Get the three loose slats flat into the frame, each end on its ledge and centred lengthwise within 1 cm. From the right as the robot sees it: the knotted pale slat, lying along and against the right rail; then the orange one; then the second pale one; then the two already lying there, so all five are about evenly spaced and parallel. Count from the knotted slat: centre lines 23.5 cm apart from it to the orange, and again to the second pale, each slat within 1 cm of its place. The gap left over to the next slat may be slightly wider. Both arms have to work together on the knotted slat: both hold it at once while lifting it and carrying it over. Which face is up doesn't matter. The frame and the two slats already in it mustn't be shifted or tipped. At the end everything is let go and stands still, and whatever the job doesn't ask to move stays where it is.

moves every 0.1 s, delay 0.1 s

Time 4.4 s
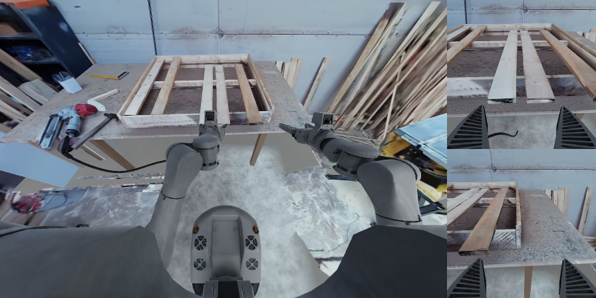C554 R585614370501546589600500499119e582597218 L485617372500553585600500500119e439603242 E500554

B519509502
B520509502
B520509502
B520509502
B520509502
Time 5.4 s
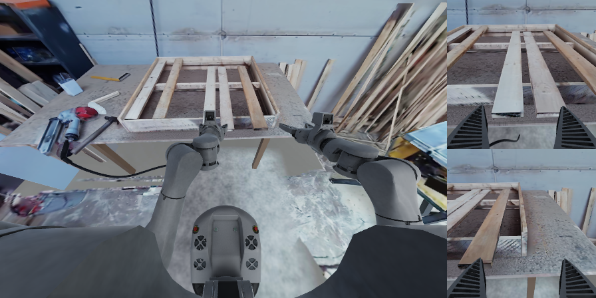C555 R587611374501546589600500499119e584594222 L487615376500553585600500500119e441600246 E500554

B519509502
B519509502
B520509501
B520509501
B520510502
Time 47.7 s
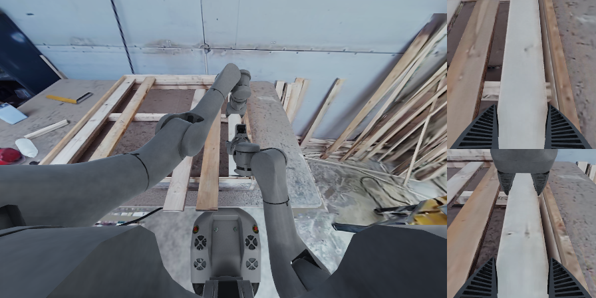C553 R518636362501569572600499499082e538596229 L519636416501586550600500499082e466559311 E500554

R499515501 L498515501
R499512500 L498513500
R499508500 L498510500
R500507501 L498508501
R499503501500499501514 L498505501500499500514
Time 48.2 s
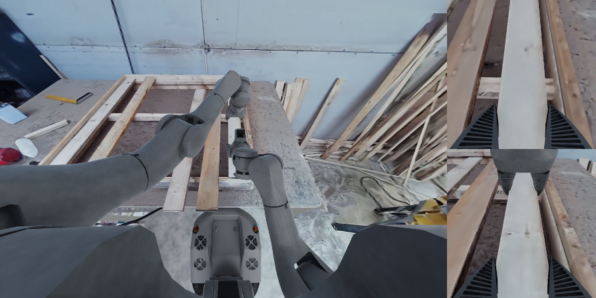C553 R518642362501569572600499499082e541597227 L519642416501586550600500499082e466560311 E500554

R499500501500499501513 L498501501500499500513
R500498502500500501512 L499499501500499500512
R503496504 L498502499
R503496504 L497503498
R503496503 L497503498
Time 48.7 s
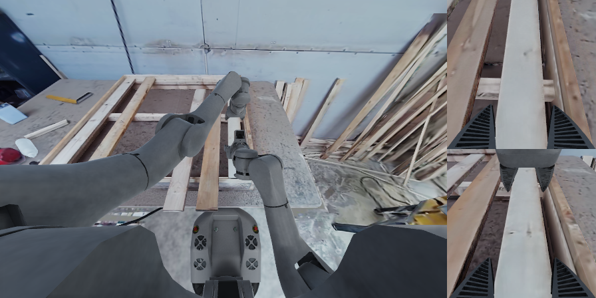C553 R517644362499570572600500501094e541597227 L519642417501586551600499500093e466560311 E500554

R502497503 L497502498
R501494500 L497501499502500496500
R500491498 L498499500505500492500
R499490496 L499501497506500490500
R498491495 L500502496506500490500
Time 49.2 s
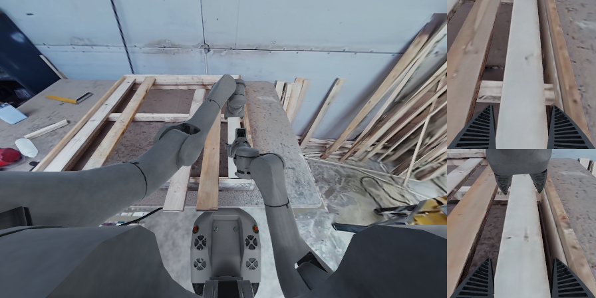C553 R519640362500569572600500499094e541597227 L519641418506583555600492500093e462567307 E500554

R497489494501499500500 L498501496503500488496
R497488493503499500500 L497499497500500487500
R499489492 L496497498500500488500
R501489492503501499500 L496498498500500488480
R500488492504500499500 L495501498500500487480
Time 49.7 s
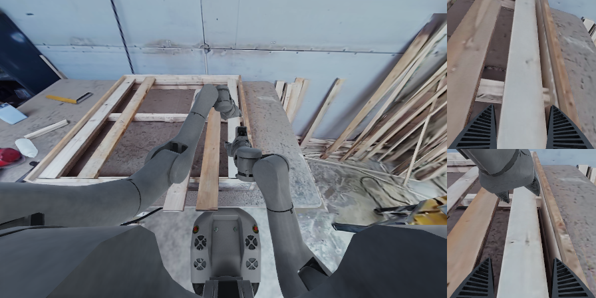C553 R518634360499566575600501500094e541597225 L517639418523577559596472500083e454579299 E500554

R501488493504500500500 L494501498499500487493
R502493496 L496501498499500492500e484504495
R505496497502500499500 L505501498e495499500
R510496497 L511500500
R511495497502500500500e506499490 L515500500
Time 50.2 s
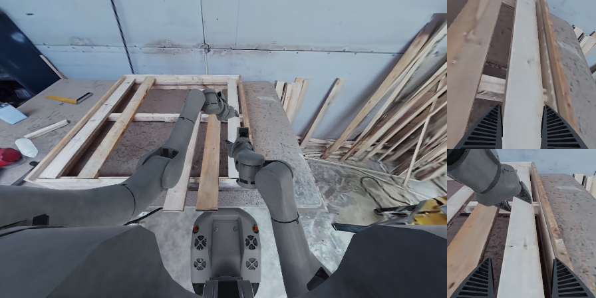C553 R519629359500562578600500500094e545597220 L517640417533574559591459500068e448581296 E500554

R513496497502500500500 L518498500
R513496497502500500500 L518498500
R513496498502500499500 L518498500
R509497498 L516498500
R510499498502500500500 L510497500
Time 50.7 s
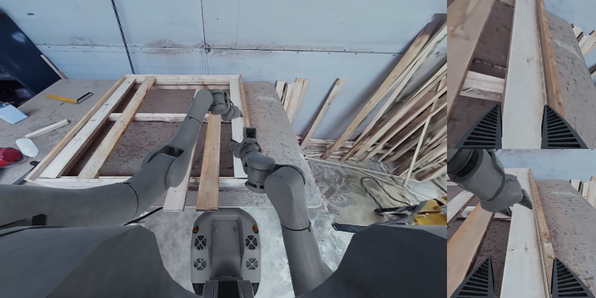C553 R525626358500559581600500500094e549597217 L524640417533574559591459501069e451580297 E500554

R511500498503500500500 L505497500
R512501497503500500500 L500495499501501501500
R512501498 L497492498501501502500
R510501498501500500500 L494493497500500503500
R507495498502500500500 L496491496499500505512
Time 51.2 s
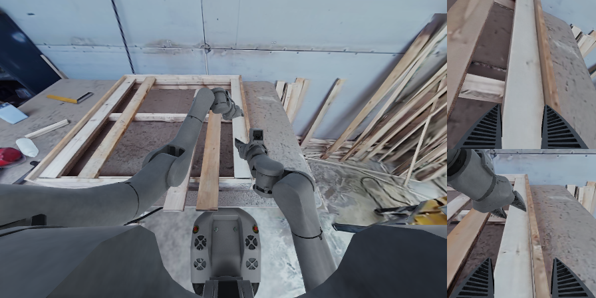C553 R531626358500555583600500499094e555597214 L523638417531574559592461500069e452580298 E500554

R505491498 L501487495500501506512
R505490498502499500500 L504482496500501507507
R505490498502499500500e509500497 L503483495500501507512
R505490498502500500500 L504482495500501507511
R506489499 L503484495500501507506
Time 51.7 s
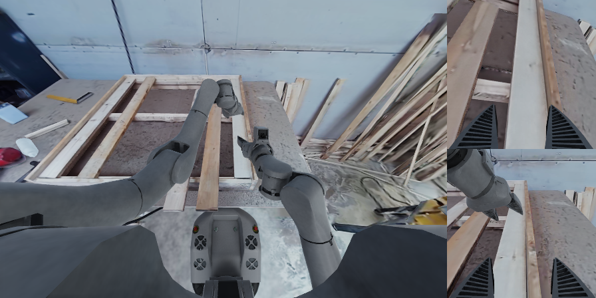C553 R533621358499552585600501500094e558597212 L520633415521578559597474501087e456578300 E500554

R504494499 L506488497501501503500
R502499499e504500498 L505494499
Re504500498 L502499499
L502500499
L502500499
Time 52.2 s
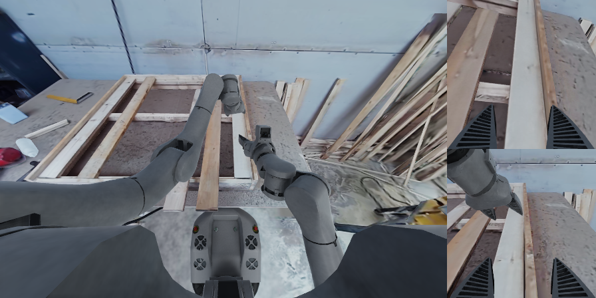C553 R534618358500551586600501500094e559597212 L521629414517579559598478500090e459577301 E500554

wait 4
L501495503e499497502
L499483511504501501500e494494506
L496467521509502502500e485489511
L493453529513503502500e476484515
L492444532515505503500e469478519
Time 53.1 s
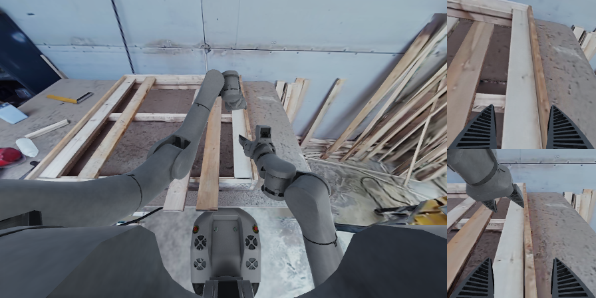C553 R534619358500552586600501500094e559597212 L523621418519574564598480495090e455573303 E500554

L492442529516507505500e464472520
L489445523515507506500e459466519
L485456515513508507500e455462517
L477470508510508508500e452458513
L466487501505506508500e450455507
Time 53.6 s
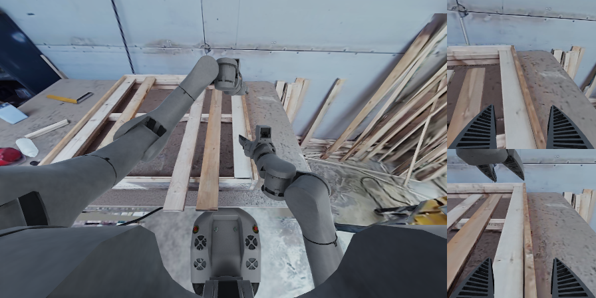C553 R535619358500552586600501500094e559597212 L523599425524560576597492476090e437559311 E500554

L453503496501503508500e450453501
L438515492497500507500e450453494
L425523487494497505500e450455487
L415527482492493504500e452458481
L411528477490490502500e456462476
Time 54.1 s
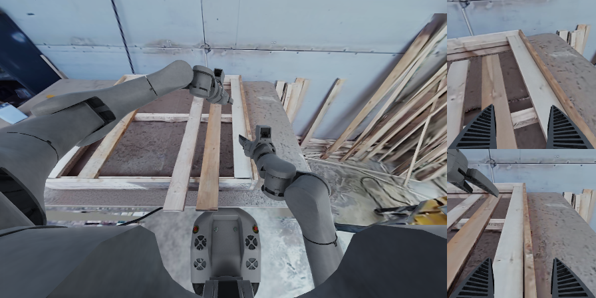C553 R535619358500551586600501500094e559597212 L499611416520569570596500471090e413538310 E500554

L414525474489488499500e460466473
L421521472490486497500e465471472
L431515473492486497500e471477472
L446510476493488496500e477483475
L461506481495491497500e484488481
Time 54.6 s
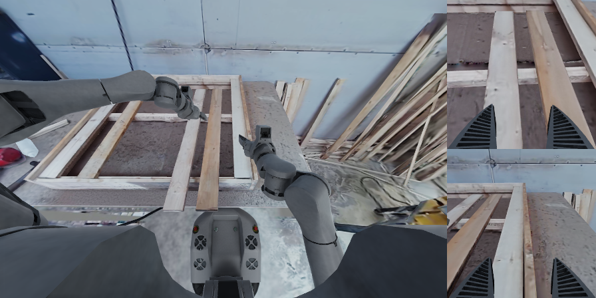C553 R535619358500551586600501500094e559597212 L462628398510582557599494492090e397525298 E500554

L476502490498494498500e491492488
L491498498e496496495
L498496502
L500497501
L500497501
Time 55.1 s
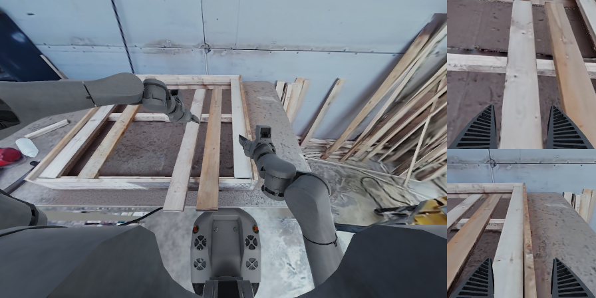C553 R535619358500551586600501500094e559597212 L453629394508584554600491500090e393522294 E500554

L500498501
hold
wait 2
L500505500499500502511
L500511500498500504511
L501516498497500506507
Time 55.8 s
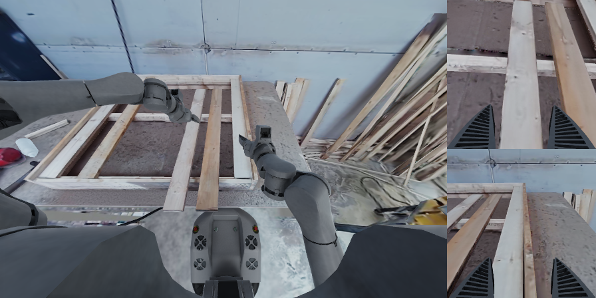C553 R535619358500551586600501500094e559597212 L453630394507584554600492500097e393522294 E500554

L501517497497501506500
L502515497498501505500
L500514499499500503500
L500515503e508499508
L499516504e508499508
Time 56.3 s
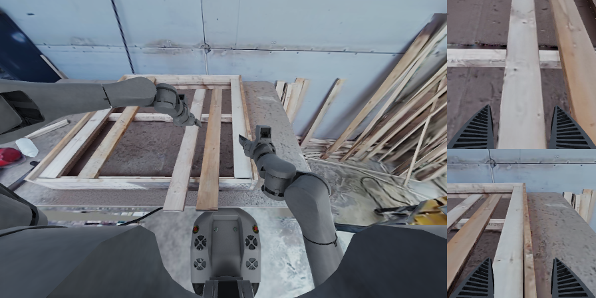C553 R535619358500551586600501500094e559597212 L454638393501586551600499500101e398524300 E500554

L501504509
L500504506
L499506503
L499504501500501501460
L500501501500500500460
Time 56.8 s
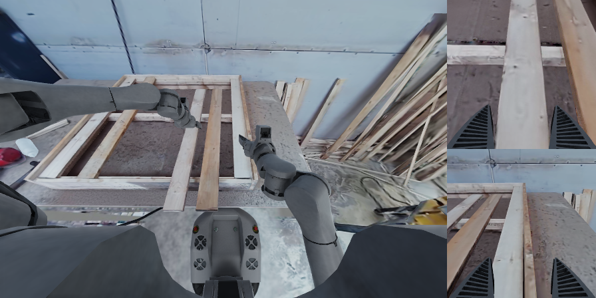C553 R535619358500551586600501500094e559597212 L454641395501586551600499500091e400524302 E500554

L500499501501500500473
L500499500501500500474e502493502
L500497500500501501474e503491503
L500495501500501501474
L500491502
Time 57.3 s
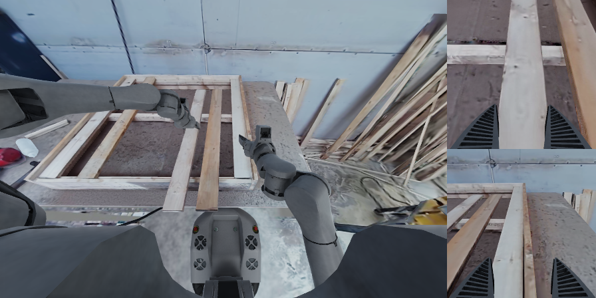C553 R535618358500551586600501500094e559597212 L454641395501586551600499500081e400522302 E500554

L499486502502500500490
L499483503
L498482503502499500490e498488498
L499482503502499501490
L499479506503500501490
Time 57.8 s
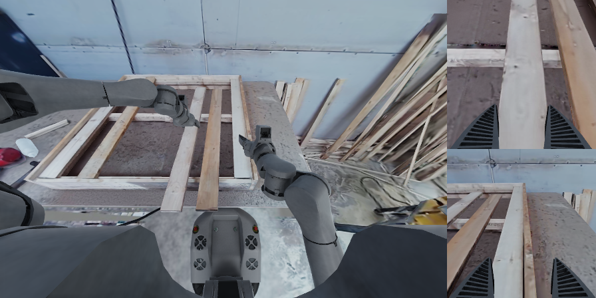C553 R535618358500551586600501500094e559597212 L454636394501585552600499500081e399519301 E500554

L499480505503500500490
L498487502
L499493502
L499497502
L499497502
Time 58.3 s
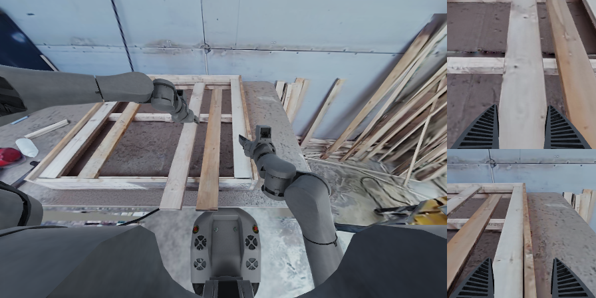C553 R535618358500551586600501500094e559597212 L454630395501584554600499500081e398517300 E500554

L499497502
L499498502
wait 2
L498500503e500500500
L495502510e502500502
L489505520501501500490e505500505
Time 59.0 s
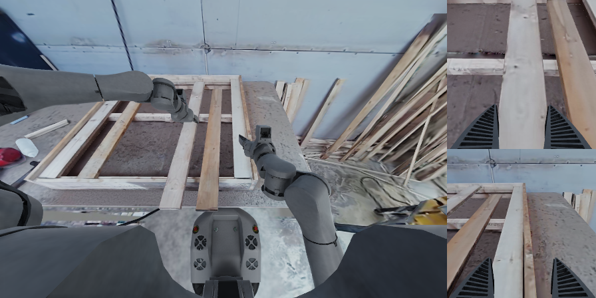C553 R535618358500551586600501500094e559597212 L453630396501584554600499500081e398517300 E500554

L483508528e507500507
L476508534501501500490e509499509
L471508538e511498511
L465506539501501501490e513498512
L460503538e514498512
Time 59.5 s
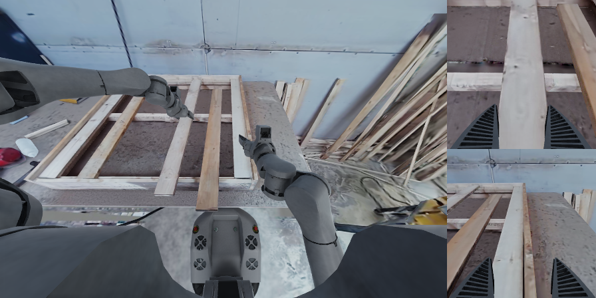C553 R535618358500551586600501500094e559597212 L442634411502583555600499498080e402516304 E500554

L457501534e514497511
L456498531e515497511
L457494527e514497511
L459491522e514498510
L463489517500499501490e512498508
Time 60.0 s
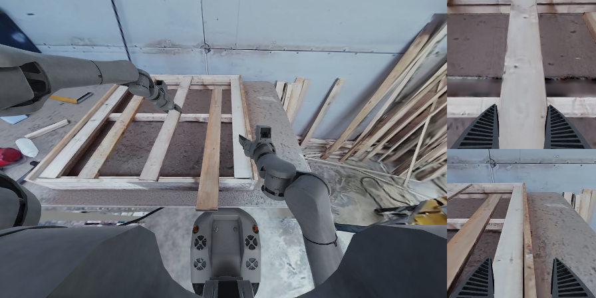C553 R535618358500551586600501500094e559597212 L420634426502583555600499498080e409515309 E500554

L470488514e511499507
L478491509500499500490e509499506
L487495505e506500504
L495497503e503500502
hold
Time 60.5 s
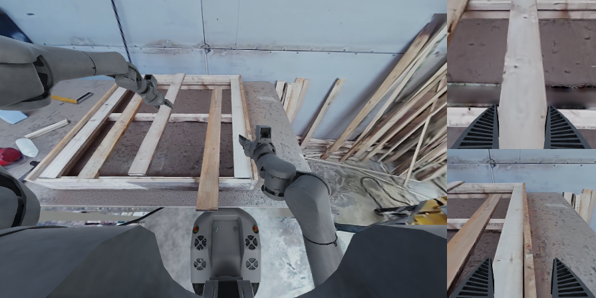C553 R535618358500551586600501500094e559597212 L408630430501584555600499500080e413515312 E500554

hold
hold
hold
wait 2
L500505500
L500511501
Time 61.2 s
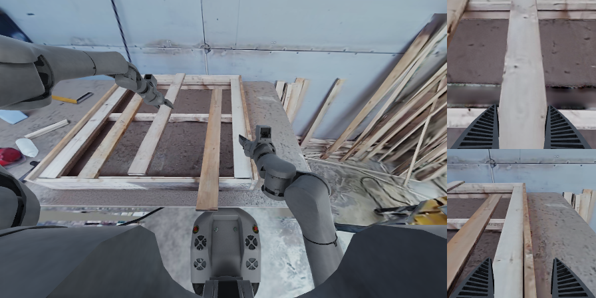C553 R535618358500551586600501500094e559597212 L408630431501583555600499500080e413515312 E500554

L500516500
L500517500
L500512500
L500511500
L500514500
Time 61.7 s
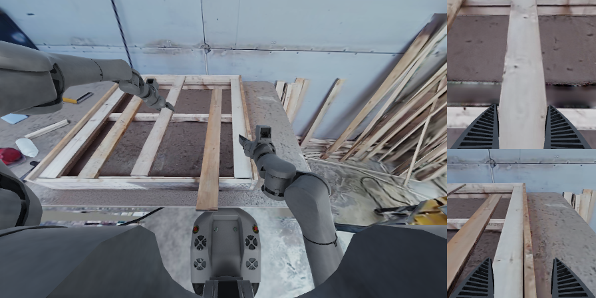C553 R535618358500551586600501500094e559597212 L408636431501583555600499500080e415519314 E500554

L500516499
L500513499
L500509499
L500505500500501500520
L500503500500501500520
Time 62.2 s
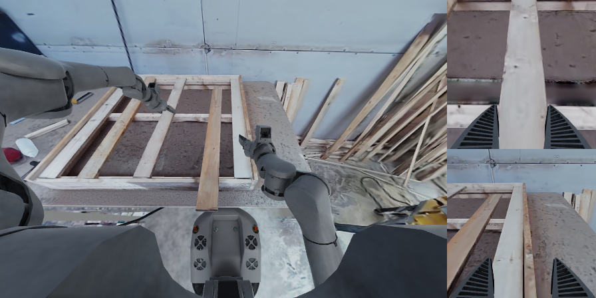C553 R535618358500551586600501500094e559597212 L408641431501583555600499499081e417522315 E500554

L500502500500500500517
L500503497
L500503497
L500503497
L499502498
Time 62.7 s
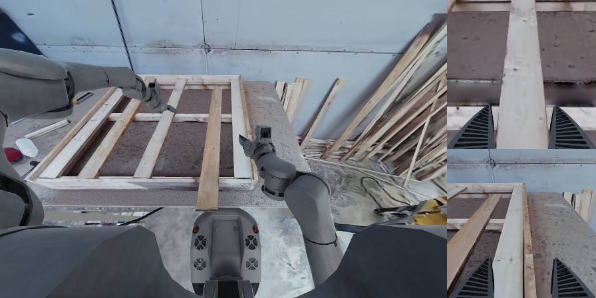C553 R535618358500551586600501500094e559597212 L408641431501583555600499499098e417522315 E500554

L499496497
L500490496
L500485496
L500485497
L500485497500500499511
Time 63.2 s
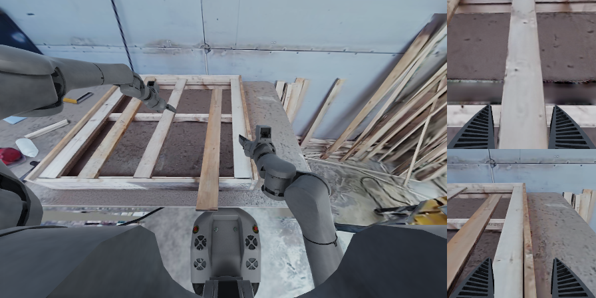C553 R535618358500551586600501500094e559597212 L408637430501583555600500499098e414519313 E500554

L501485496500500499511
L500485496500499500506
L500484496
L502485496
L502490498
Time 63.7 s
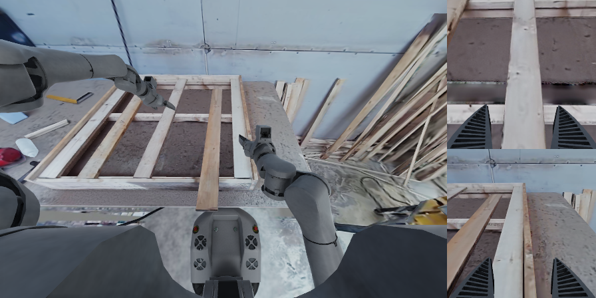C553 R535618358500551586600501500094e559597212 L408631428500583555600500499108e410514310 E500554

L501496499
hold
L502499500
L502499500
L502499500
L502499500
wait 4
L510498503500501499500e503499502
L536493510503504498500e506496504
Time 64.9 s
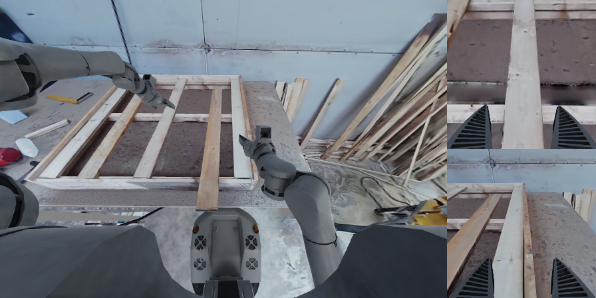C553 R535618358500551586600501500094e559597212 L409629428501583555600499499108e410513310 E500554

L569487516506506497500e510492506
L598481515508507496500e515488508
L615480505507507494500e519485509
L620482489505506494500e522482509
L610489471502503495500e524480508
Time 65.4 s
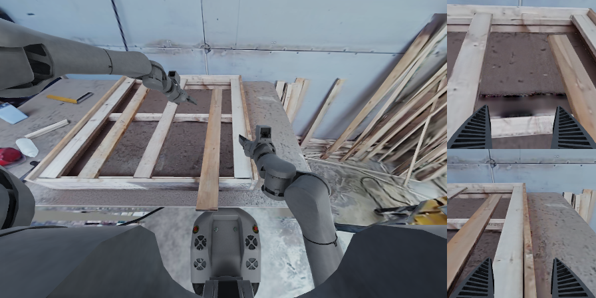C553 R535618358500551586600501500094e559597212 L450623431512578562599492490108e416508313 E500554

L592497454499500496500e525479507
L568504443497498499500e524480505
L544509439495496502500e522481503
L523512442494495503500e519484502
L509510453495496504500e514488501
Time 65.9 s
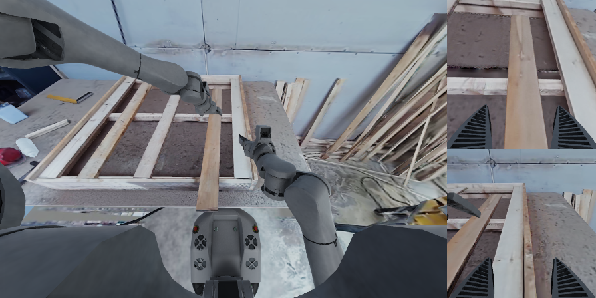C553 R535618358500551586600501500094e559597212 L485627404511581557599490495108e427499316 E500554

L503505472498498503500e509492500
L501501490e504497500
L500499499
hold
hold
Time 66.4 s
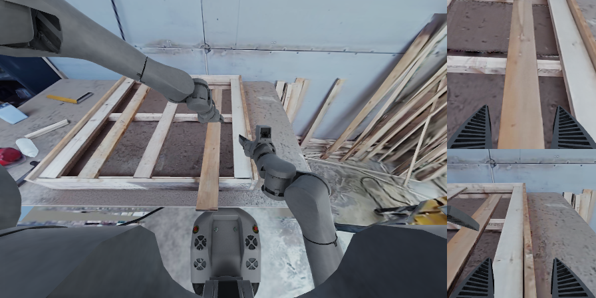C553 R535618358500551586600501500094e559597212 L487629394507584554600493498108e431496316 E500554

hold
L499506500498499502500
L500512499496500503500
L501516498495501504500
L501517497494500504500
L501515497495500504500
L501515500497501502500
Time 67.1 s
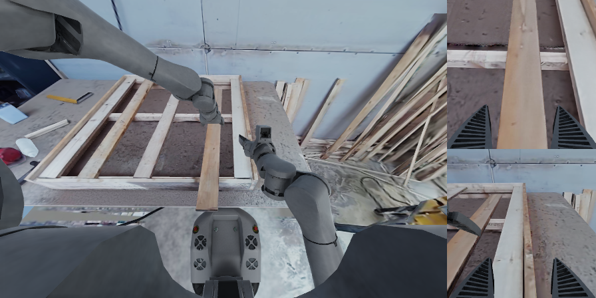C553 R535618358500551586600501500094e559597212 L487634394502588548600498499108e436498318 E500554

L501516502
L501516502
L500513501
L500510502
L501508502
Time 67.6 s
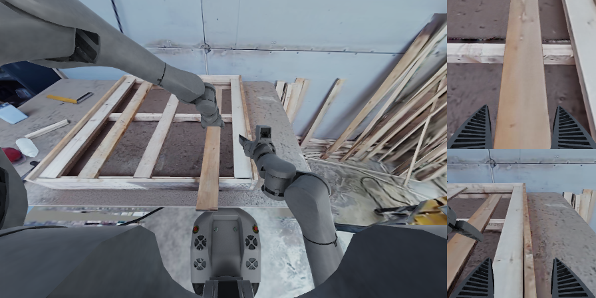C553 R535618358500551586600501500094e559597212 L487641395501589546600499499108e439502320 E500554

L501504501501500500460
L500500501501500500460
L500499501500500501466
L500499501500501501471
L500498500500500500471
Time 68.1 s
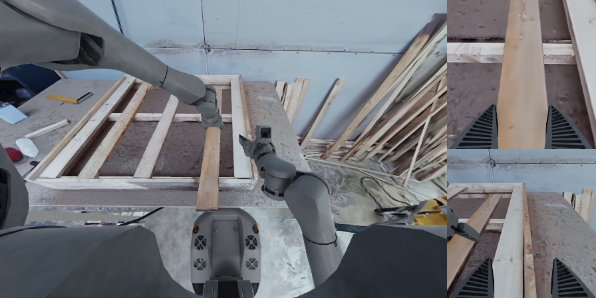C553 R535618358500551586600501500094e559597212 L487642395501588547600499499084e440503320 E500554

L500497500500500500471
L499491501
L499485502502500500490
L500483503
L500482504503500500490
